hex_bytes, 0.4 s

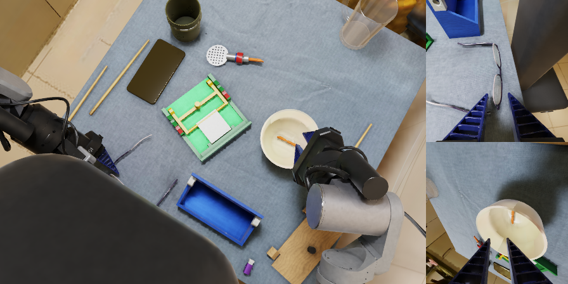R 192 792 136, 2 87 49, -44 45 -78, 27. L -237 876 66, 62 64 -46, -59 -1 -81, 33. Camera 904, 0 99 17, 100 0 0

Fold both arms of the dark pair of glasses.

800800800800800800BC67FB80A86A800800800AB1
